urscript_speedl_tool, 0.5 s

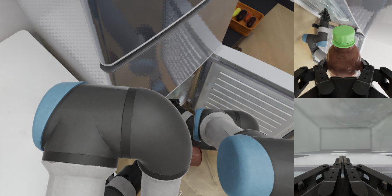R 77 1187 596, -67 26 70, -72 0 -69, 1. L 21 767 205, 52 49 70, 6 -84 54, 60. Camera 757, 0 89 46, 100 0 0

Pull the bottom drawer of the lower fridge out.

speedl(in_tool([0.007, -0.001, -0.004, 0.00, 0.01, 0.01]), a=5) # right
rq_move(255) # right
speedl(in_tool([-0.019, -0.017, 0.037, -0.05, -0.07, -0.20]), a=5) # left
rq_move(194) # left
